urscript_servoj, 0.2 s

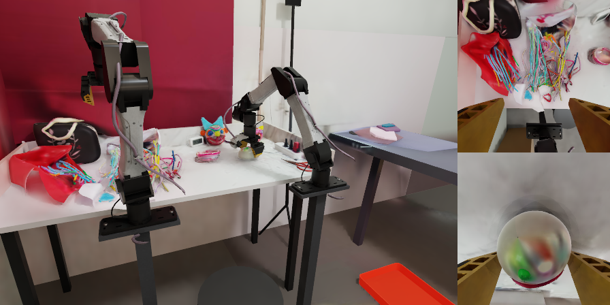R joints 13 123 89 -55 4 -88, 397 -225 24, 4 -6 -100, 98 20 3, 88. L joints 12 76 97 -83 6 12, 274 355 315, 47 1 -88, -1 -100 -1, 94. Camera -696 323 452, 87 -35 -33, -37 -93 1
servoj([0.2339, 2.1421, 1.5483, -0.9533, 0.0754, -1.5292]) # right
rq_move(16) # right
servoj([0.2149, 1.3346, 1.6891, -1.4505, 0.0967, 0.2056]) # left
rq_move(0) # left

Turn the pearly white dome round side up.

servoj([0.2380, 2.1632, 1.5285, -0.9587, 0.0110, -1.5339]) # right
rq_move(0) # right
